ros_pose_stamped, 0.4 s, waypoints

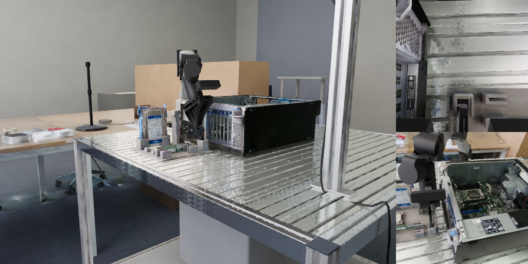R 537 1 89, 40 24 -88, 51 -86 0, 12. Camera 1677 -135 283, -98 12 -18, 12 99 0
pose: {position: {x: 0.5373, y: 0.0014, z: 0.0893}, orientation: {x: -0.936, y: -0.257, z: -0.232, w: 0.063}}
gripper: {position: 0.0122}

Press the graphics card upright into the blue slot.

pose: {position: {x: 0.4853, y: 0.0108, z: 0.2388}, orientation: {x: -0.881, y: -0.373, z: -0.286, w: 0.045}}
gripper: {position: 0.0000}
